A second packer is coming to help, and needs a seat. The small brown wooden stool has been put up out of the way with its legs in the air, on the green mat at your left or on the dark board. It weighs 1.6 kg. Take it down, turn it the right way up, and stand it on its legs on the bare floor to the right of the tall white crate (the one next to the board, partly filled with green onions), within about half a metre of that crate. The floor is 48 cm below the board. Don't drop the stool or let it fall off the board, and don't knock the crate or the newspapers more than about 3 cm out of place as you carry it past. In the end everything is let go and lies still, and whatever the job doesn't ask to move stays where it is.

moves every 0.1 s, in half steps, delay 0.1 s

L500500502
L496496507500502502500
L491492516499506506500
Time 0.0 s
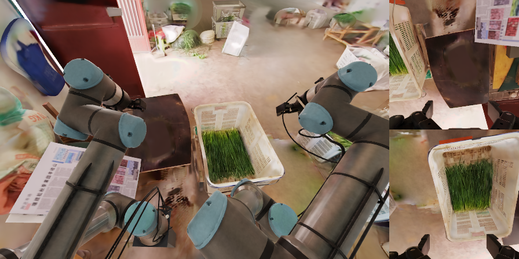C550 R601624374502588547400500503088 L431620380501586551400500503088

L484486527498508510500
L476480540497512514500
L467476553497516518500
L457474565496520522500
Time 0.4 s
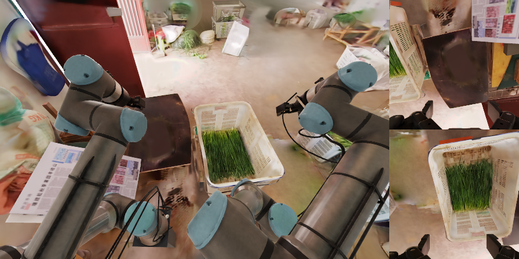C550 R601624374502588547400500503088 L429618383500586551400496506088

L446472575493524525500
L434472587493528527500
L420474596490530529500
L406476606490532531500
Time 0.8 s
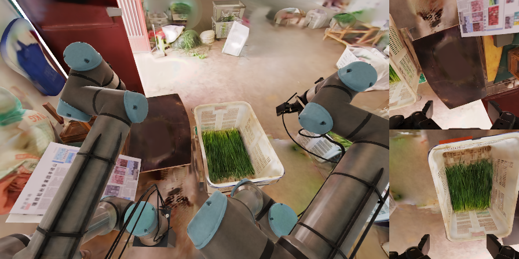C550 R601624374502588547400500503088 L423615392496587549402486515088

L390482615488536532500
L374490620487538534500
L358498623485540536500
L339508623483542535500
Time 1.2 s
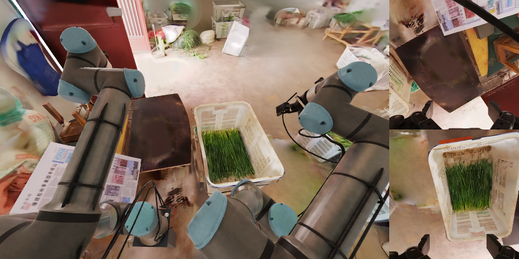C550 R601624374502588547400500503088 L411613405490589545408475530088

L323518622481544535500
L305528619479544533500
L290540612477546532500
L276552601478546530500
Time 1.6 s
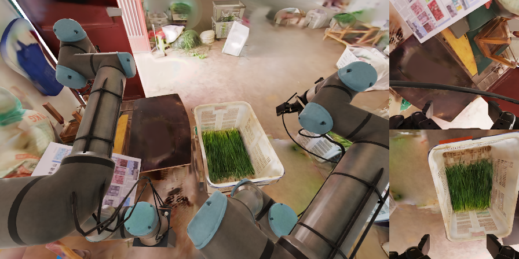C550 R601624374502588547400500503088 L391614420485590540420465548088

L264564588476546528500
L316554564482534521500
L308562552482534519500
L302570540482536519500
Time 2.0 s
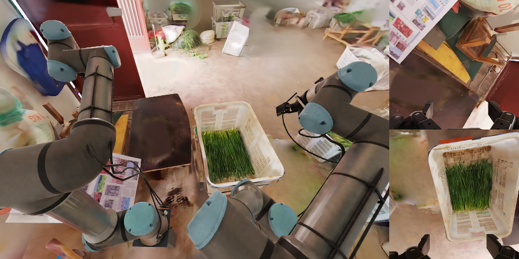C550 R601624374502588547400500503088 L365621431481592535434462565088

L282582532480538518500
L265594523478540520500
L260602510478540518500
L316580504483532513500
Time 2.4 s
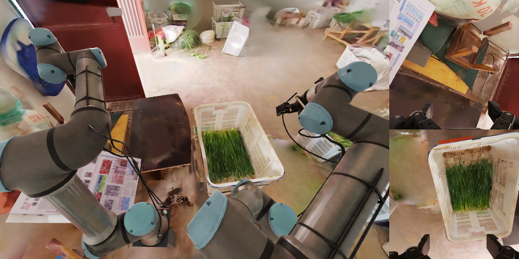C550 R601624374502588547400500503088 L340630435479593531448463577088

L322582493484530511500
L326584484486530511500
L321590477486530511500
L323592469486530509500
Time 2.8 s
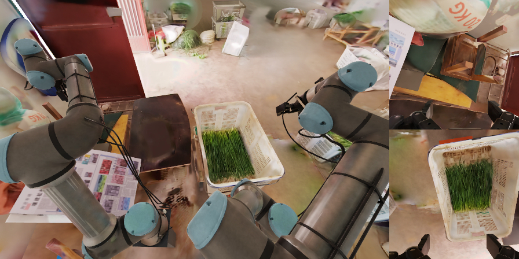C550 R601624374502588547400500503088 L317640435477594527461466586088

L332590465486528509500
L350584462486524507500
L372572465489520506500
L398560468491516504500
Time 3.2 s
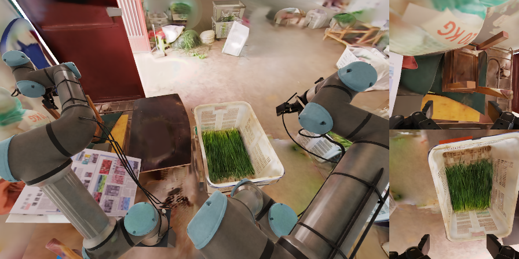C550 R601624374502588547400500503088 L297651431477594524473470591088

L427544475493512503500
L454528485496508501500
L473516491
L486510497
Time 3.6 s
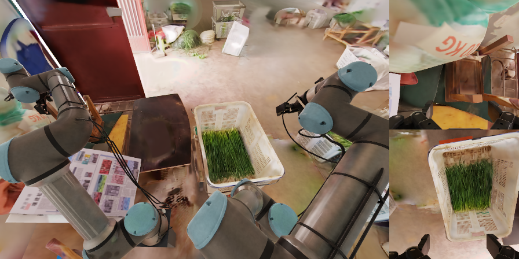C550 R601624374502588547400500503088 L287656428477595522478473594088

L494506499
L496504499
hold
hold
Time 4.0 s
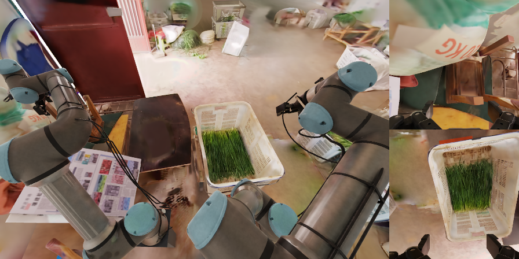C550 R601624374502588547400500503088 L286657427477595522479473594088

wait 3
L501510506498498502500
L503536525488496508500
L506576550477492516500
L515614580464490528500
L522644606454488538500
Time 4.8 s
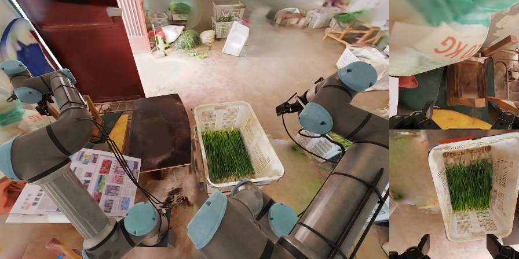C550 R601624374502588547400500503088 L286661430474595517478477595088

L534656625448488549500
L547654636448490557500
L554638637453492560500
L557612625460496557500
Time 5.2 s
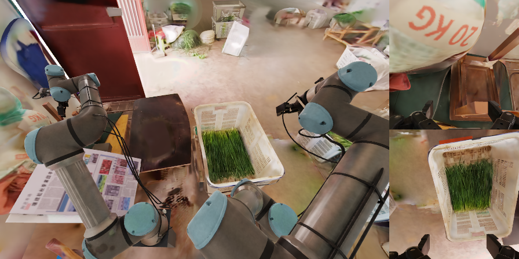C550 R601624374502588547400500503088 L289680443457590496476493597088

L550582600471500545500
L535552568482500531500
L524528542490502518500
L514514523496500509500
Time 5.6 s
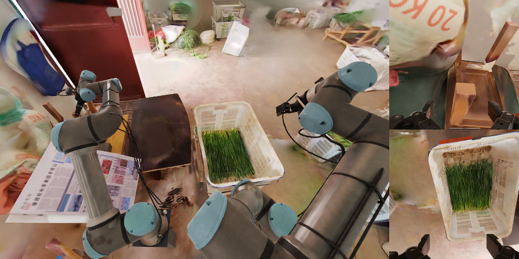C550 R601624374502588547400500503087 L295691456440579484476501597088

L508506512
L505502507
L504500503
hold
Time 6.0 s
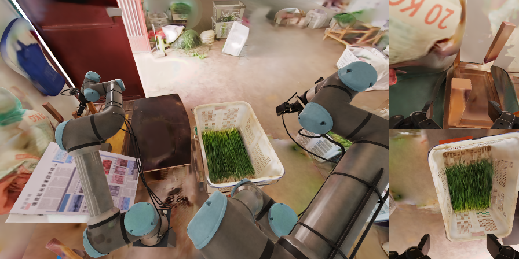C550 R601624374502588547400500503087 L296692457438577483475501597088

hold
hold
hold
hold
hold
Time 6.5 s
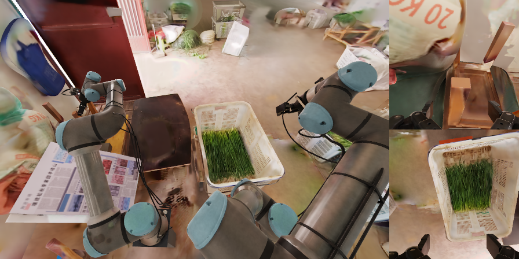C550 R601624374502588547400500503087 L296692458438577483475501597088

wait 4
L490506498500500500492
L484516497500500500492
L478524496500500500492
L474532495
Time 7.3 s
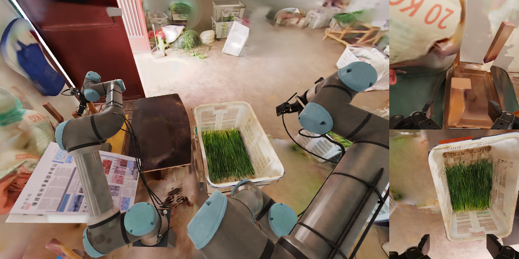C550 R601624374502588547400500503087 L296692457438577483476501597086

L474536495498500500495
L476534495
L478532496
L481530494
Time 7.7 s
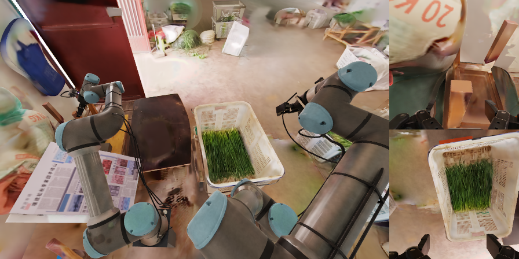C550 R601624374502588547400500503087 L293695457438577483476501597079

L483528495
L485526495
L486524497
L486524497
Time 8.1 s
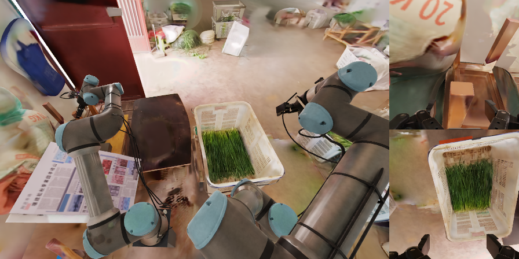C550 R601624374502588547400500503087 L291698456438577483476502597079

L488522498
L488520498
L490518498
L490518498
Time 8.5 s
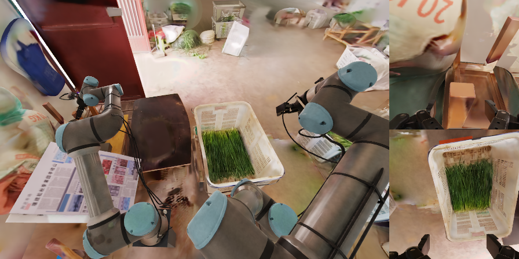C550 R601624374502588547400500503087 L289699456438577483476502597079

L490518498
L492516498
L492516498
L492514498
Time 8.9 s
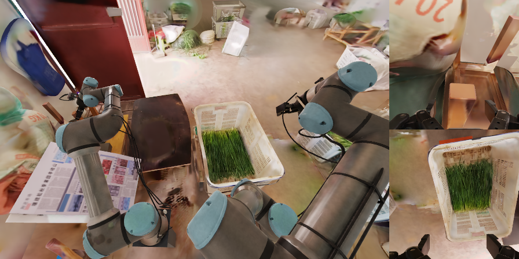C550 R601624374502588547400500503087 L288701456438577483476502597079

L494514499
L494514499
L494514499500502500487
L494514499500502500487
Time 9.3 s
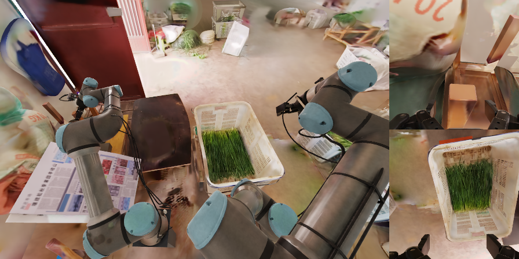C550 R601624374502588547400500503087 L288701456438577483476502597079

L495514497500500500487
L495516497
L495514497500500500492
L495514497
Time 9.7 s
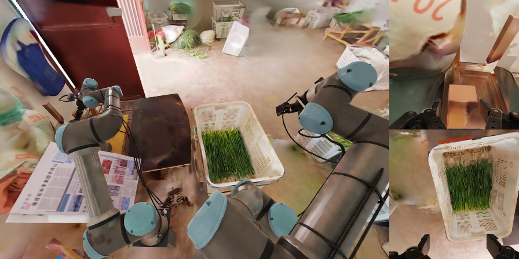C550 R601624374502588547400500503087 L287702456438577484476501597066

L495514497498500500460
L496514497498500500460
L498512498498500500460
L498510498
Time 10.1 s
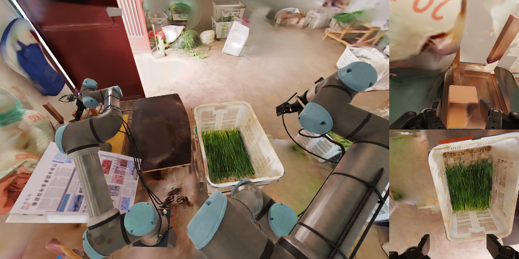C550 R601624374502588547400500503087 L287703455438577484476501597063

L498508498498500500460
L498508500500500500460
L498508500500500500461
L498508500500500500461
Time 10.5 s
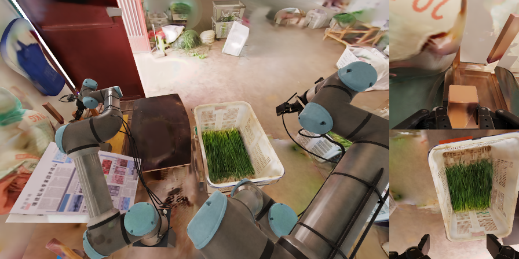C550 R601624374502588547400500503087 L287703455438577484476501597040

L498508500500500500461
L500508498
L500508498
L500508498
L500508498
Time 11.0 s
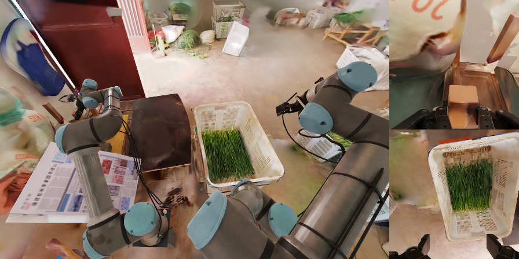C550 R601624374502588547400500503087 L286703455437576484476501597040

L500506498
L500506498
L500506498
L500506498
L500506498
L500506498
L500506498
L500506498
L502496498499502496490
L502484498500506492490
L502472500500516488490
L502462500503524484490
L502452502503532482490
